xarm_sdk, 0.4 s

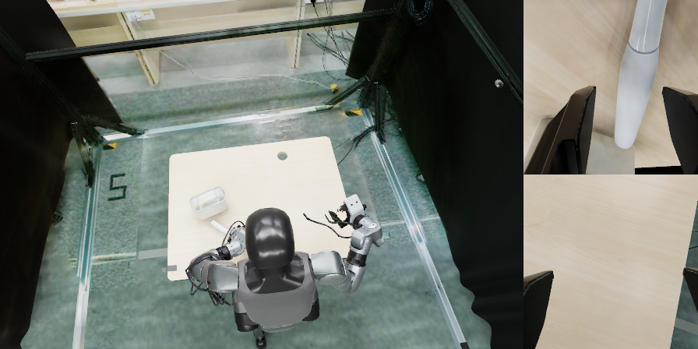R 239 -273 211, 73 32 -60, 38 -92 -3, 82. L 225 142 32, 29 26 -92, -78 62 -7, 41. Camera -140 30 1263, 46 -2 -89, -9 -100 -2
right.set_servo_cartesian([239.1, -273.1, 211.3, -177.6, -53.1, 20.5])
right.set_gripper_position(850)
left.set_servo_cartesian([224.9, 141.6, 32.5, -175.4, 22.4, -126.7])
left.set_gripper_position(428)

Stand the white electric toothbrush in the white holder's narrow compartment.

right.set_servo_cartesian([239.1, -273.0, 211.4, -177.6, -53.1, 20.6])
left.set_servo_cartesian([221.4, 143.6, 14.7, -176.4, 21.9, -127.0])
left.set_gripper_position(415)
